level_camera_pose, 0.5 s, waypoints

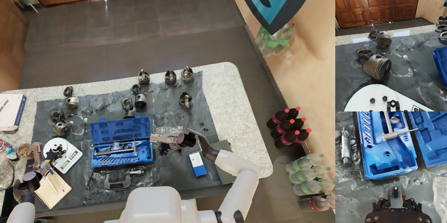R -64 1218 357, -57 82 6, 12 0 99, 20. L -659 1194 354, 8 57 82, 100 -1 -9, 11. Camera 1264, -1 89 45, 100 2 0
R484804339443582506512500599020 L335798338508557582600499491011

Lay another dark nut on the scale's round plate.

R484804339443582506512500599022 L330801338502558582600500498003
